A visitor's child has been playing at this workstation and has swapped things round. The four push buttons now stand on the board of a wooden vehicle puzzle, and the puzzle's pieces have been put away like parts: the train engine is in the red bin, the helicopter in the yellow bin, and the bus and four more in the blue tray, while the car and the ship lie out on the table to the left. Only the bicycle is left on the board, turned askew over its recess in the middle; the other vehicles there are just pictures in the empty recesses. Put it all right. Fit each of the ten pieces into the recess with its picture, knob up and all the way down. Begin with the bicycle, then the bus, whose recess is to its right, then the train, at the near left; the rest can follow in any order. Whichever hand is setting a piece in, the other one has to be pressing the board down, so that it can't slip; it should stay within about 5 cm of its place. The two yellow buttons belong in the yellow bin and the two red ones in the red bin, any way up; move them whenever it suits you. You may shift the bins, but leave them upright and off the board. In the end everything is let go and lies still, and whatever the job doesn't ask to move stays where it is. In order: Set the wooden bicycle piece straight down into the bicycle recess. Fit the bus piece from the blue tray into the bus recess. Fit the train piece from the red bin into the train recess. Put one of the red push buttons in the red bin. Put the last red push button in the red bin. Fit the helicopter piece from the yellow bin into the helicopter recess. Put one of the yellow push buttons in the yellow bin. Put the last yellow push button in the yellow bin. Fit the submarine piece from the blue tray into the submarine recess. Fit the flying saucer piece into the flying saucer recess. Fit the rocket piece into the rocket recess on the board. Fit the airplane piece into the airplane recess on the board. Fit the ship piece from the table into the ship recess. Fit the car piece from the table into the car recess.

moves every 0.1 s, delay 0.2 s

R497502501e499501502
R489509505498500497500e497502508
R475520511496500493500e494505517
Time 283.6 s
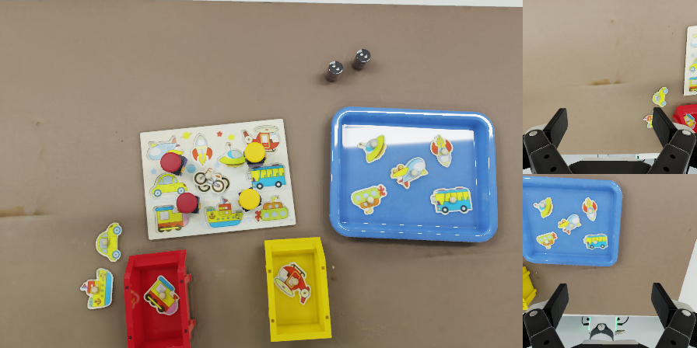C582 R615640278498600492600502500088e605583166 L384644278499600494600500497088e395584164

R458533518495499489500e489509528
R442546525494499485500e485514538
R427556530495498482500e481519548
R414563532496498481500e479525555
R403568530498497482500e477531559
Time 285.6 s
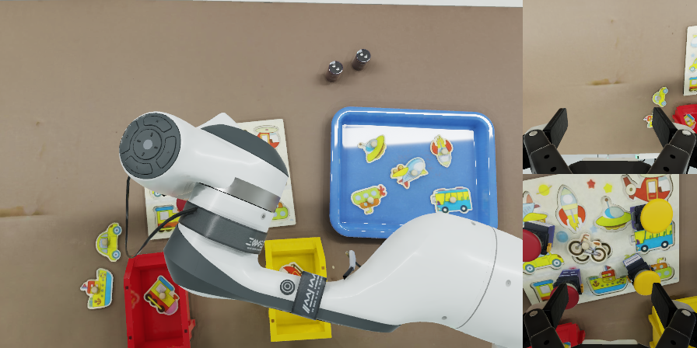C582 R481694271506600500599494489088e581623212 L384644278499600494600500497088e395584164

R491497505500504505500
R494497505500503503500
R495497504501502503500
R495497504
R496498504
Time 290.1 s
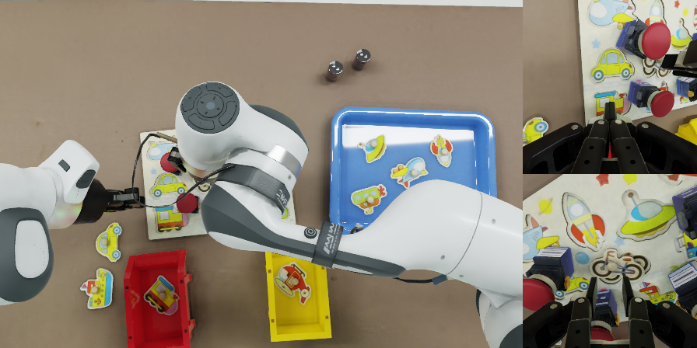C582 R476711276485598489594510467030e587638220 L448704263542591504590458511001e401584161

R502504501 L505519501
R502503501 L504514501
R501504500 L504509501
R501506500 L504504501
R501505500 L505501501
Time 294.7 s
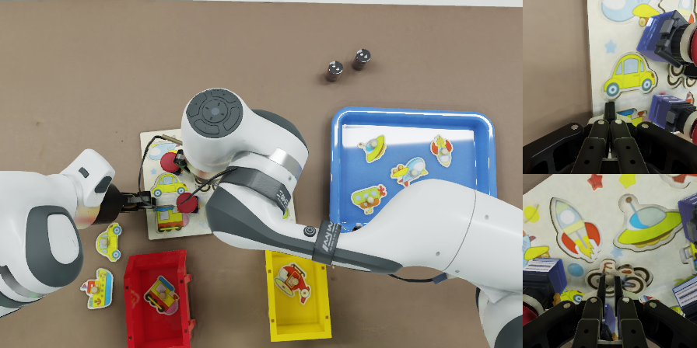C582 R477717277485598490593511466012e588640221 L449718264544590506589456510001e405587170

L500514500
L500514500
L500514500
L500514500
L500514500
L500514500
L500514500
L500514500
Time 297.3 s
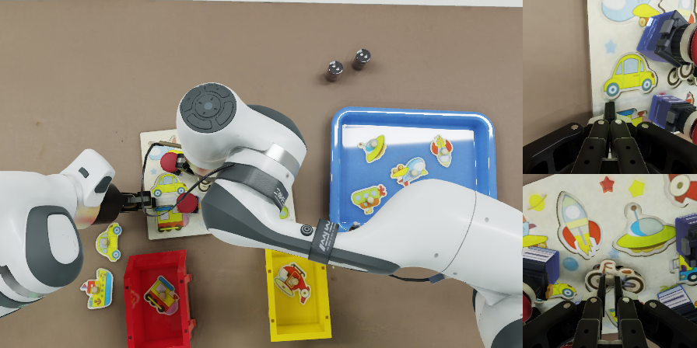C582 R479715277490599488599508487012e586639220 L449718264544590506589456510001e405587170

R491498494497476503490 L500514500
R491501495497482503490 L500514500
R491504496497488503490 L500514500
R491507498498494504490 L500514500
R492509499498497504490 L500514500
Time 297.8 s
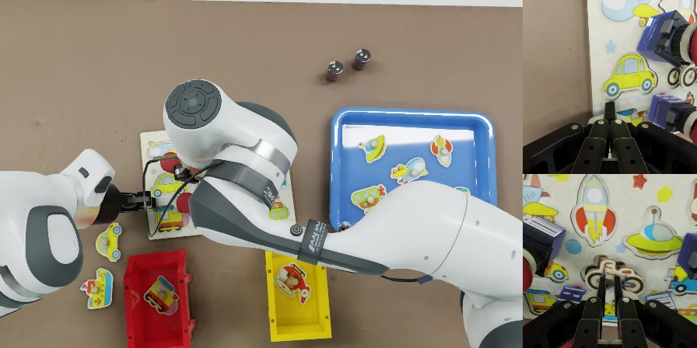C582 R479714275496599485598507517012e582640219 L449718264544590506589456510001e405587170

R493507500499499503490 L500514500
R493504501499500503490 L500514500
R493502501500500503490 L500514500
R493501502500500503490 L500514500
R493501501500500503490 L500514500
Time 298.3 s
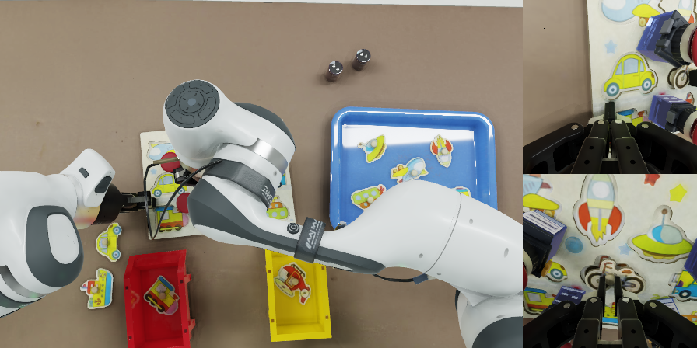C582 R479716274495599484598508520012e581641219 L449718264544590506589456510000e405587170

R493501502500500503490 L500514500
R493501502500500503490 L500514500
R494501502 L500514500
R496501502 L500514500
R498501502 L500514500
L500514500
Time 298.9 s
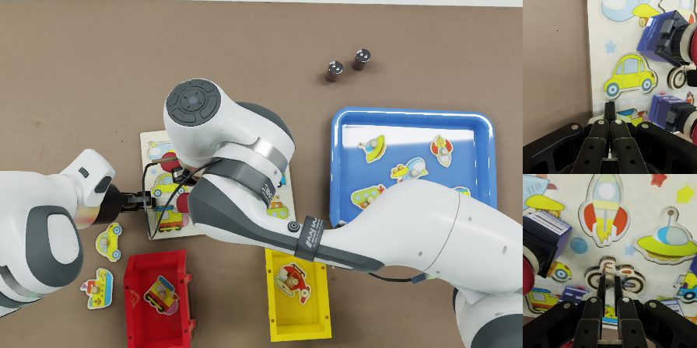C582 R478716274493598483598510520012e581642220 L449718264544590506589456510000e405587170

L500514500
L500514500
L500514500
L500514500
L500514500
L500514500
L500514500
L500514500
L500514500
L500514500
L500514500
L500514500
L500514500
L500514500
L500514500
R502499499 L500514500
R502499499 L500514500
R502499499 L500514500
R501499499 L500514500
R501499499 L500514500
R501499498 L500514500
R501500498 L500514500
L500514500
L500514500
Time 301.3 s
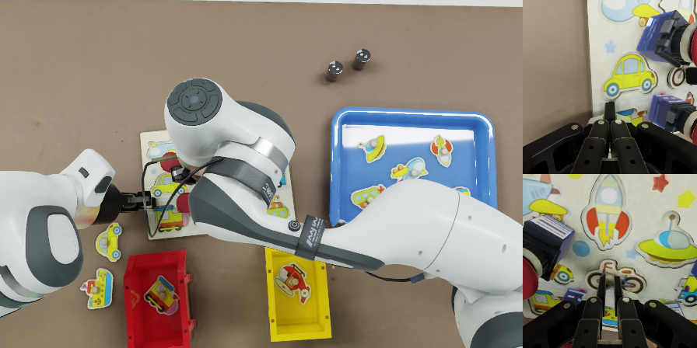C582 R477716275493598484597511520012e581643220 L449718264544590506589456510000e405587170

L500514500
L500514500
L500514500
L500514500
R499501500 L500514500
R499502500 L500514500
R499503500 L500514500
R499504501500499500490 L500514500
R499506501 L500514500
R499508501 L500514500
R499508501 L500514500
R498507501 L500514500
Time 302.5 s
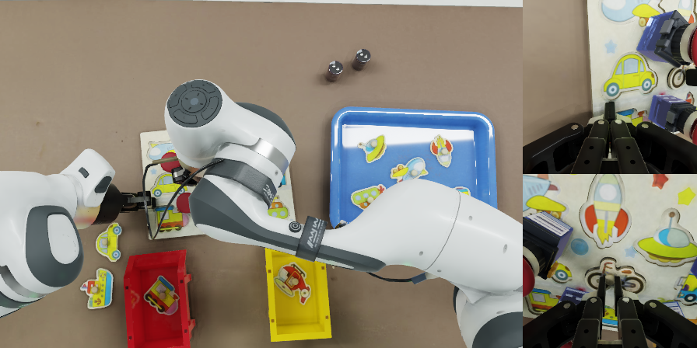C582 R478717274493598483597510520012e582643220 L449718264544590506589456510000e405587170

R497505501 L500514500
R497505502 L500514500
R497505502 L500514500
R497505502 L500514500
R497504501 L500514500
R497504501 L500514500
R498504501 L500514500
R498504501 L500514500
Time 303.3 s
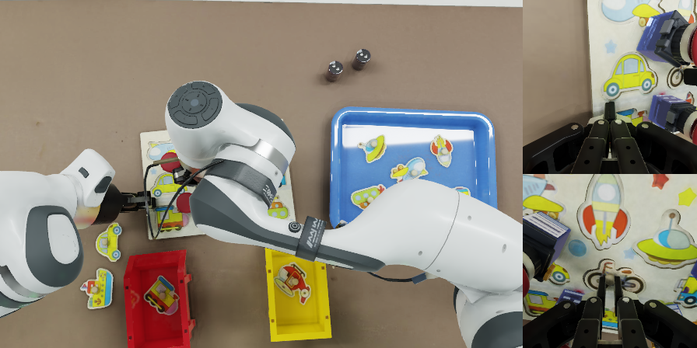C582 R478717275493598484597510521012e582643220 L449718264544590506589456510000e405587170

R498504501 L500514500
R498504501 L500514500
R498504501 L500514500
R498503501500501500516 L500514500
R498501501500501500516 L500514500
R498500501500501500516 L500514500
R498498500500501500507 L500514500
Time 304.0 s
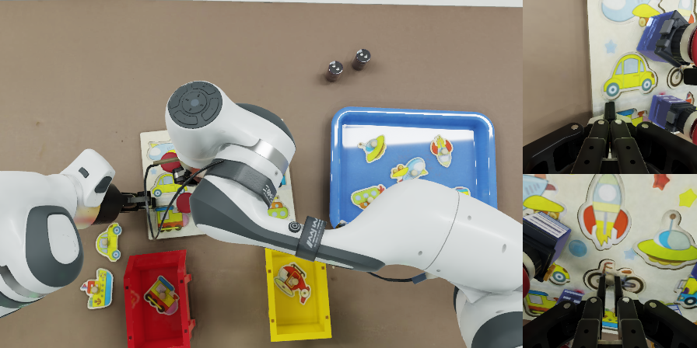C582 R478718275493598484597510521016e582643220 L449718264544590506589456510000e405587170

R499484500 L500514500
R499472500 L500514500
R499456500 L500514500
R501442501 L500514500
R510435500 L500514500
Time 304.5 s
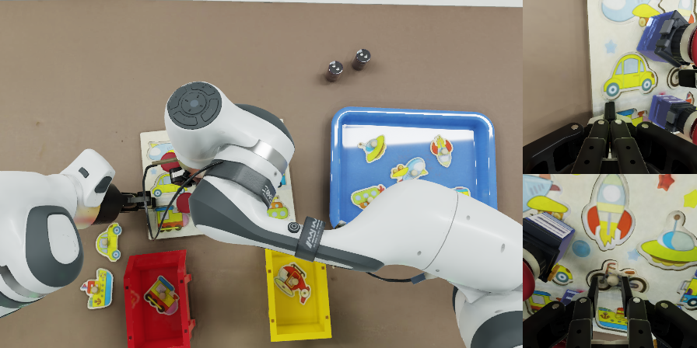C582 R476716275492598484597512521028e582642220 L449718264544590506589456510000e405587170

R516434498 L500514500
R529447494 L500514500
R540461492498501498500 L500514500
R551476489 L500514500
R558486486498500498500 L500514500
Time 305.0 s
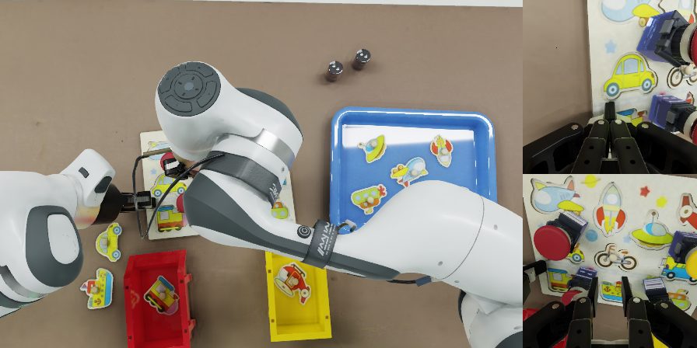C582 R479699277492599487597510521028e583636218 L449718264544590506589456510000e405587170

R560491482499500498500 L500514500
R558492481 L500514500
R556492479500501498500 L500514500
R556492479 L500514500
R555493479501502497500 L500514500
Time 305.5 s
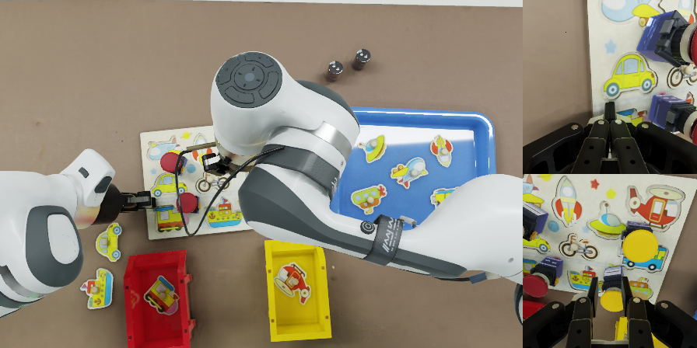C582 R497697278493599487597510521028e600631219 L449718264544590506589456510000e405587170

R555494480501502497500 L500514500
R555495480501502497500 L500514500
R555496481501502497500 L500514500
R555497481501502497505 L500514500
R556498482502502497505 L500514500
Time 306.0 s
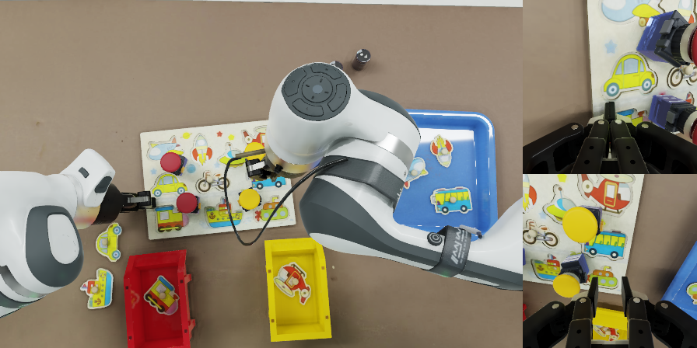C582 R516696275493599489597509521028e619627216 L449718264544590506589456510000e405587170

R556499483502501496506 L500514500
R556500484502500496500 L500514500
R556501485503500496500 L500514500
R556502487503500496500 L500514500
R556503487503500496500 L500514500
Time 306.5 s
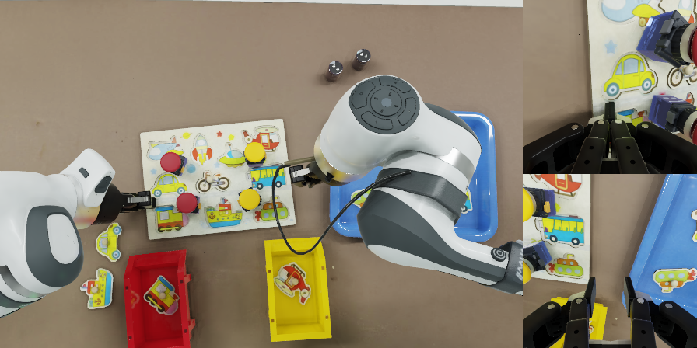C582 R534697273493599490598509519034e635625209 L449718264544590506589456510000e405587170

R556503487503500495500 L500514500
R555503487503500495500 L500514500
R554503487504500496500 L500514500
R554504487503500496500 L500514500
R554504487503500496500 L500514500
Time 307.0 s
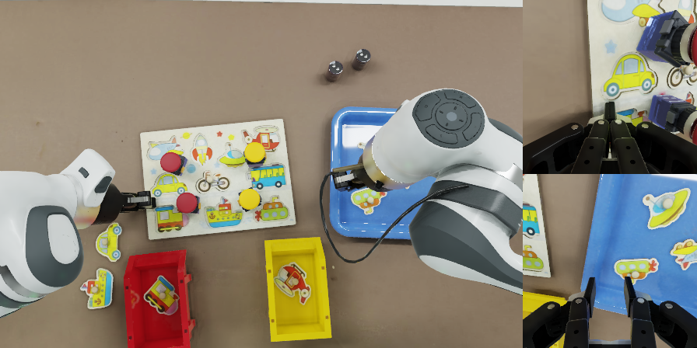C582 R550698272494600492598507519034e647623202 L449718264544590506589456510000e405587170

R554504487503501496500 L500514500
R553504487502501497500 L500514500
R552505486502500497500 L500514500
R551505486502500497500 L500514500
R550505486502500498505 L500514500
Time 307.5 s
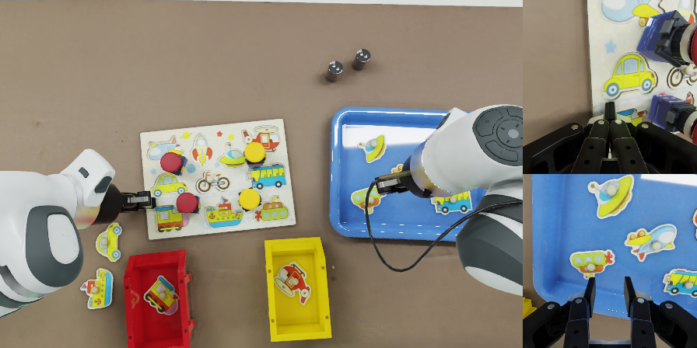C582 R571700271497600496598504519034e658622190 L449718264544590506589456510000e405587170

R548505485502500498505 L500514500
R548505485501500499505 L500514500
R548506485 L500514500
R545512486501501500500 L500514500
R540517486 L500514500
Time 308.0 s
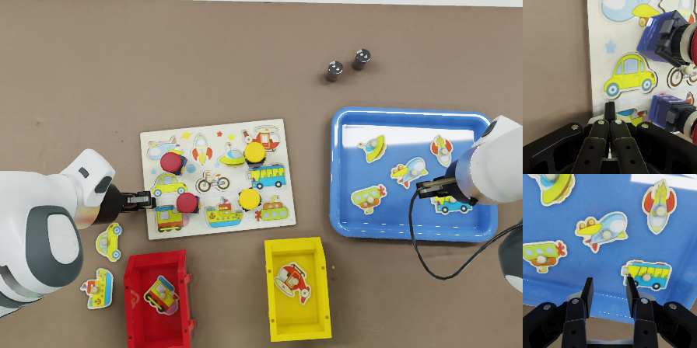C582 R589702269499600499598501519039e666623180 L449718264544590506589456510000e405587170

R527516487 L500514500
R517520487 L500514500
R509522489 L500514500
R506523490 L500514500
R505521491 L500514500
